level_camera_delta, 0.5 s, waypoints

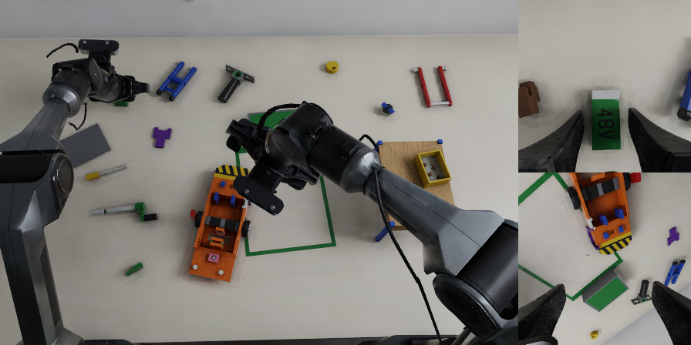R 8 685 327, -21 94 28, -84 -32 43, 94. L -312 828 569, 3 88 47, 100 -1 -3, 48. Camera 850, 0 91 41, 100 0 0

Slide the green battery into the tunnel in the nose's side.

R500500500500500500501 L500505501500500500455
